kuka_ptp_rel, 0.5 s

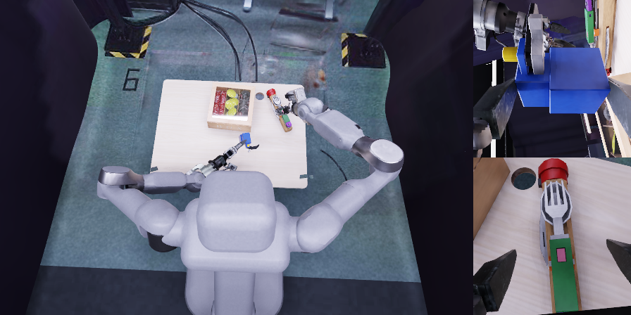R joints 26 40 -80 84 100 -33 12, 639 -217 113, 48 22 -85, 42 -91 0, 86. L joints 16 -43 77 -101 48 31 -36, 429 -19 147, 68 -74 2, 20 15 -97, 74. Camera -40 0 1374, 30 1 -95, 4 -100 0

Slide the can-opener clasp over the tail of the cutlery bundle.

R: PTP_REL {A1 2.84, A2 2.67, A3 -5.51, A4 -1.58, A5 3.87, A6 2.59, A7 0.80}
R: GRIP(87.7)
L: PTP_REL {A1 5.67, A2 -0.99, A3 -5.76, A4 1.06, A5 0.48, A6 -0.71, A7 -0.38}
L: GRIP(33.4)
